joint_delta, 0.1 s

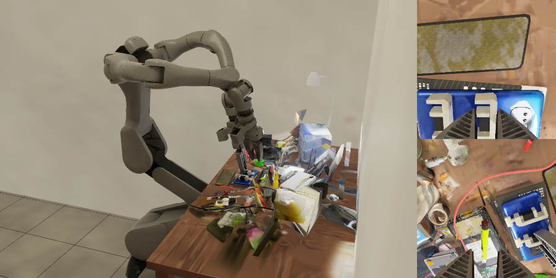R joints 14 -41 -104 -84 -121 51 -42, 608 -101 149, 15 35 -93, -92 39 0, 26. L joints -29 1 143 -85 -7 -14 -38, 529 -2 41, 20 0 -98, -1 100 -1, 22. Camera 960 -1667 815, -32 88 -34, 94 34 0

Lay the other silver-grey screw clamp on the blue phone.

R500500500500500500500501 L502498502501505506503490
